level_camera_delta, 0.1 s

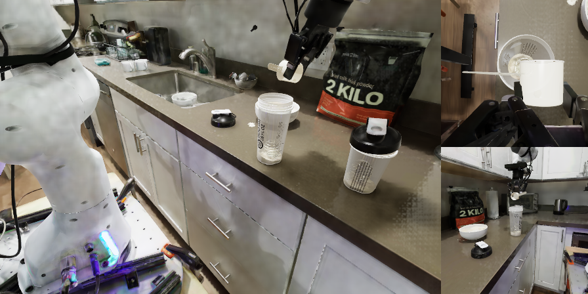R 174 131 566, -24 94 25, 73 1 68, 45. Camera 387, 0 51 86, 100 1 0

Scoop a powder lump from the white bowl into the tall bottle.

R495504496484499485459
